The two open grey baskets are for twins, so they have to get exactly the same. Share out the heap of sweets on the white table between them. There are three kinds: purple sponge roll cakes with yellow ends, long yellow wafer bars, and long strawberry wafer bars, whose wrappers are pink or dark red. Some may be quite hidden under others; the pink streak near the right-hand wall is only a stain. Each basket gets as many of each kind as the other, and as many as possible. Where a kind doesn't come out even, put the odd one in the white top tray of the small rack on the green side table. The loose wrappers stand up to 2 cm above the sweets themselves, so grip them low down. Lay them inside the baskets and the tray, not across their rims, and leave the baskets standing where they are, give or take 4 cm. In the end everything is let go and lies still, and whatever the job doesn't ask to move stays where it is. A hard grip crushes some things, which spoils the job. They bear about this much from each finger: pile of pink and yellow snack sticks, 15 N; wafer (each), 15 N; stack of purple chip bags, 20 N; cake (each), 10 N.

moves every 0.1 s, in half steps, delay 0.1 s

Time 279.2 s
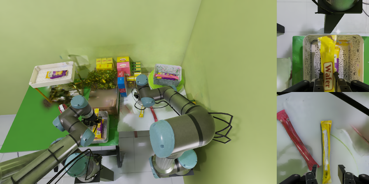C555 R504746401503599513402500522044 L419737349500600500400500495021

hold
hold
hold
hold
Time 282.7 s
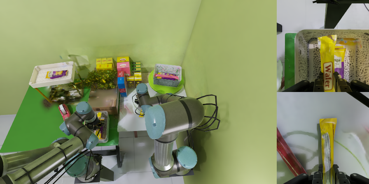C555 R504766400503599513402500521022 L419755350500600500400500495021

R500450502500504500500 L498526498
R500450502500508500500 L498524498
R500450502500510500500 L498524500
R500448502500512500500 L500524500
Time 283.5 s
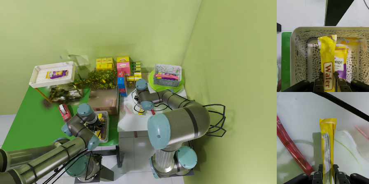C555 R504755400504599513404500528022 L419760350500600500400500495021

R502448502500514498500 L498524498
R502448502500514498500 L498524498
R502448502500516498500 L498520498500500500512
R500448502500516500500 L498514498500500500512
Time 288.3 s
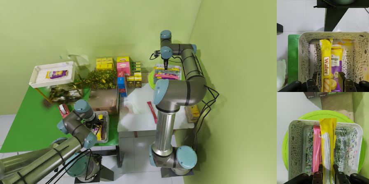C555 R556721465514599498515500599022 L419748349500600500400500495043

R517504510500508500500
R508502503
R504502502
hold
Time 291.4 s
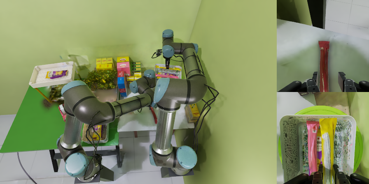C555 R558722467514599497518500598022 L522754387510594468404500471043

L506504499
L504504500
hold
hold
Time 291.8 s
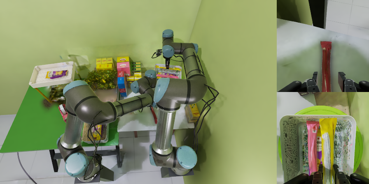C555 R558722467514599497519500598022 L524754387509594467404499471043

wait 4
R500510500 L498508500
R500520500 L498518500
R500532500 L498528500
R498540498 L498536500
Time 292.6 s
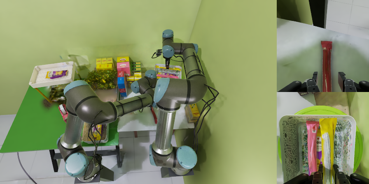C555 R558723467514599498519500598022 L524755387509594467404499471043

R498544498 L498540500
R500546498 L498542500
R500548500 L498542500
R500548500 L498542500
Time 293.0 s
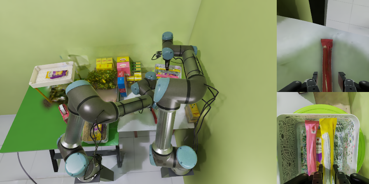C555 R558727467514599498519500598022 L524759387509594467404499471043

R500548500 L498542500
R500548500 L498542500
R500548498 L498542500
R500548498 L498542500
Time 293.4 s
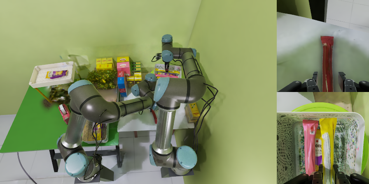C555 R558733467514599498519500598022 L524765387509594467404499471043

R500538498498498500512 L498532500500500500477
R500528498498498500512 L498522500500500500477
R500518498498498500512 L498514500500500500477
R500512500500500500512 L498508500
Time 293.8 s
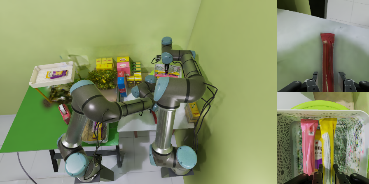C555 R558736467514599498518500598027 L524768387510594467404499471040

R500508500 L498504500500500500485
R500506500
hold
hold
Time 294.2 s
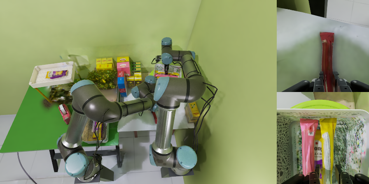C555 R558737467514599498518500598034 L524769387510594467404500471021

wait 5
R500488500 L502490502
R500476500 L502482502
R500466500 L502474502
R500456500 L502468502
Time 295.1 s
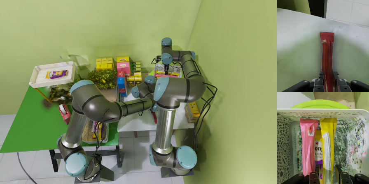C555 R558737466514599497518500598034 L523768387509594467404499471021

R500452500500500500540 L502466502
R500450500500500500540 L502466502
R500450502500500500540 L502466502
R500450502500500500540 L502466502
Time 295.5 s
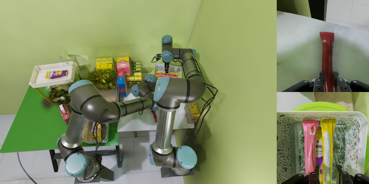C555 R558732466514599497518500598042 L523765387509594467404499471021

R500450502500500500537 L502466502
R500450500500500500522 L502466502
R500450500502498500514 L502464500
R500450500502498500513 L502464500
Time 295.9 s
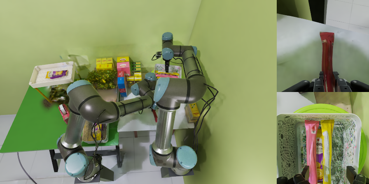C555 R558727466514599497519501598080 L524761387509594467404499471021

R500450500 L502464500
R500448502 L502464500
R500448502 L502466502
R500448502 L502466502
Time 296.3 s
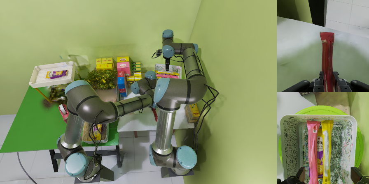C555 R558721466514599497518500598087 L523757387509594467404499471021

R500460500 L502474502
R500472500 L502480502
R500482500 L502488500
R500488500 L502492500
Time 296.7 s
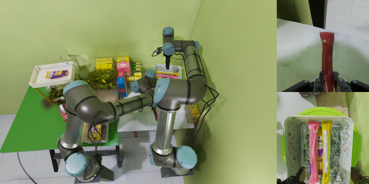C555 R558717466514599497518500598087 L524754387509594467404499471021

R500492500 L502496500
R500494500
hold
hold
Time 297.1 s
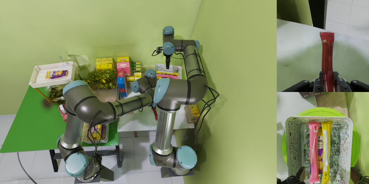C555 R558716466514599498518500598087 L524753387509594467404499471021

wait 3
L484494505
L435476512502502500500
L360452519504506500500
L271428519504512500500
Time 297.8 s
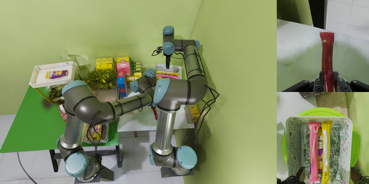C555 R558716466513599498518500598087 L522752388510594468404500471021

L296438514504510500500
L237426498504514500500
L298446492502510502500
L238436470502514502500
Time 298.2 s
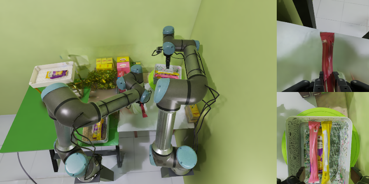C555 R558716466513599498518500598087 L493742390508595469403501476021

L298454470500512502500
L236448440500516502500
L296462447500512502500
L245460413498516502500
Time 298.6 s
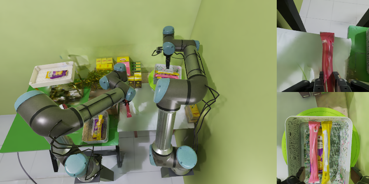C555 R558716466513599498518500598087 L469736387506595470402500481021

L306474426498512502500
L269476391496514502500
L254482361496516500500
L302488382496514500500
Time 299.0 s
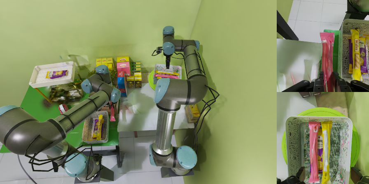C555 R558716466513599498518500598087 L442732378504595469401500486021

L305496366494514499500
L333502370494512499500
L365506389494510499500
L407506419496508500500
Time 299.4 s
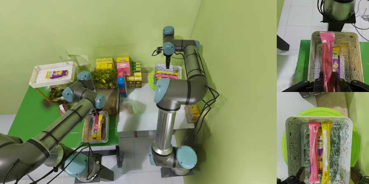C555 R558716466513599498518500598087 L418730363502594467400500492021

L444506449
L470504471
L486504483
L491504489
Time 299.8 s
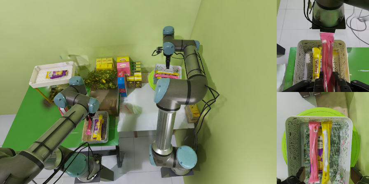C555 R558716466513599498518500598087 L409731355502594466400500495021

L495504493
hold
hold
hold
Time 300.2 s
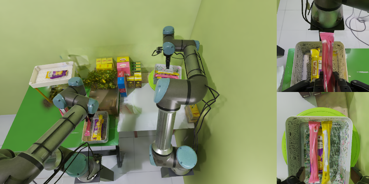C555 R558716466513599498518500598087 L408731354502594466400500495021

L504500502
L504500502
L504498502
L502498502
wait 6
L500510500
L500522500
L500532500
L498540498
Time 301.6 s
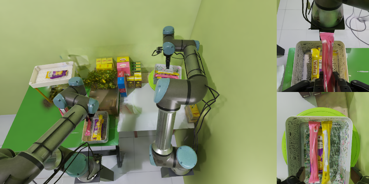C555 R558716466513599498518500598087 L409732354502594466400500495021

L498544498
L498544498
L498546496
L498546496
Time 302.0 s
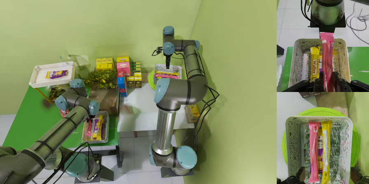C555 R558716466513599498518500598087 L409736354502594466400500495021

L498546496
L498546496
L498546498
L498546498
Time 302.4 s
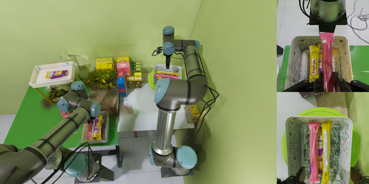C555 R558716466513599498518500598087 L409742354502594466400500495021

L500546498
L500546498
L500546498
L500546496
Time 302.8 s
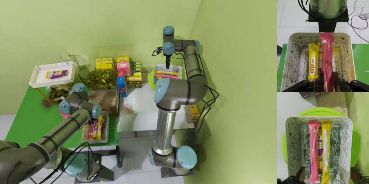C555 R558716466513599498518500598087 L409747354502594466400500495021

L498544496
L498544496
L498544496
L498546498
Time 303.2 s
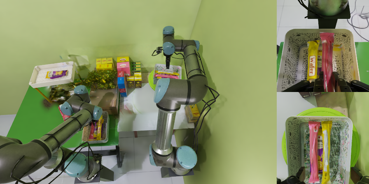C555 R558716466513599498518500598087 L409752354502594466400500495021

L500546498
L500546498
L500546498
L498546496
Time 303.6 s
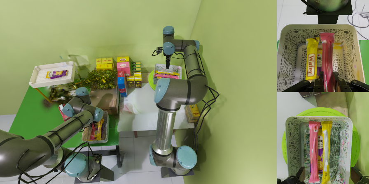C555 R558716466513599498518500598087 L409757354502594466400500495021

L498534496500498500512
L498524496500498500512
L498514496500498500512
L498508498500500500512
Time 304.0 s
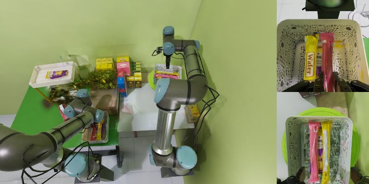C555 R558716466513599498518500598087 L409761354502594466400500495024

L500506498498500500506
L500504498
hold
hold
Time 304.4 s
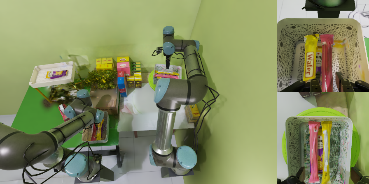C555 R558716466513599498518500598087 L408762354502594466400500495033

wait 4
L500488502
L500478502
L500468502
L500462500
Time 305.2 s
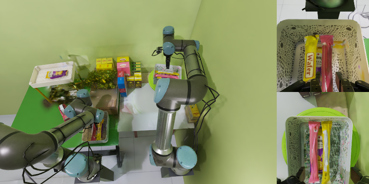C555 R558716466513599498518500598087 L408761354502594465400500495033

L500460500502500500540
L500458500502500500540
L500458500502500500540
L500456500500500500540
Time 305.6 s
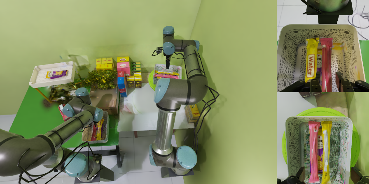C555 R558716466513599498518500598087 L408757354502594466400500495037

L500456500500500502540
L500456500500500502532
L500456500500500500518
L500458500500500500515
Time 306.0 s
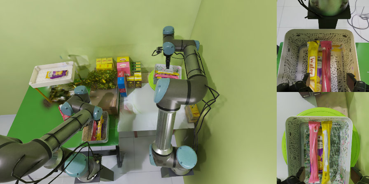C555 R558716466513599498518500598087 L409751354502594465400500495074

L500458502500500500512
L500458502
L500456500
L500456500
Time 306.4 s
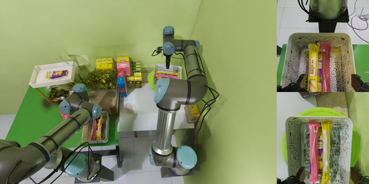C555 R558716466513599498518500598087 L409746354502594465400500495088

L500456500
L500456500
L500468500
L500478500
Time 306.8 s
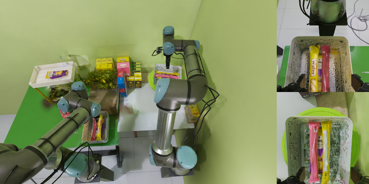C555 R558716466513599498518500598087 L409741354502594465400500495088

L500488500
L500494500
hold
hold
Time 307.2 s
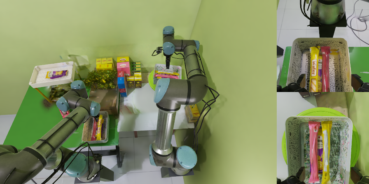C555 R558716466513599498518500598087 L409739354502594465400500495088

hold
hold
hold
hold
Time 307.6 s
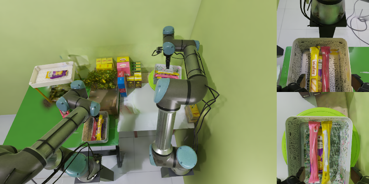C555 R558716466513599498518500598087 L409739354502594465400500495088

hold
hold
hold
hold
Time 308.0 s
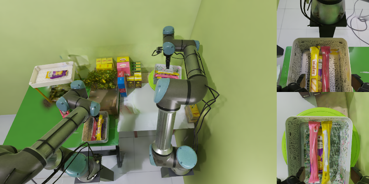C555 R558716466513599498518500598087 L409739354502594466400500495088

hold
hold
hold
hold
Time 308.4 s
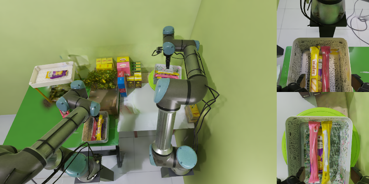C555 R558716466513599498518500598087 L409739354502594466400500495088

done
